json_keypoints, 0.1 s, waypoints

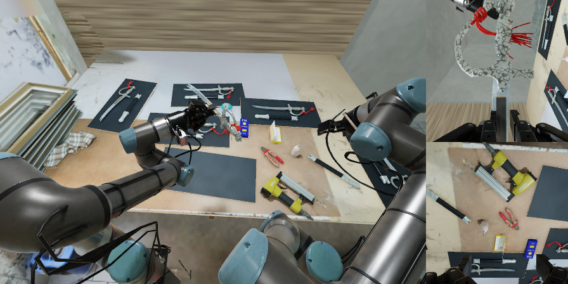R 371 -367 411, 44 4 -90, -1 100 4, 87. L 447 53 443, 50 -86 0, 0 0 -100, 21. Camera -114 61 956, 63 -2 -78, 0 -100 2
{"right": {"points": [319.1, -372.1, 519.3, 372.0, -420.9, 409.4, 370.8, -313.7, 413.5]}, "left": {"points": [386.4, 156.7, 443.5, 446.8, 53.1, 422.7, 447.0, 53.1, 463.9]}}

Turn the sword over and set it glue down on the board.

{"right": {"points": [357.0, -345.0, 505.3, 400.5, -352.6, 381.5, 374.9, -253.2, 412.9]}, "left": {"points": [385.4, 156.5, 445.1, 446.1, 53.1, 434.0, 446.1, 52.9, 454.3]}}
